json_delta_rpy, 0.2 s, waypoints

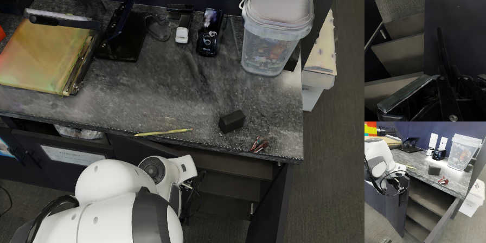R 639 129 116, 35 -7 -93, 22 98 1, 13. Camera 228 6 1110, 54 14 -83, 24 -97 0

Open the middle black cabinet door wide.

{"arm": {"position": {"x": -35.8, "y": 12.8, "z": 1.2}, "rotation": {"roll": 0.6, "pitch": 3.5, "yaw": -4.8}, "grip": 0.00}}
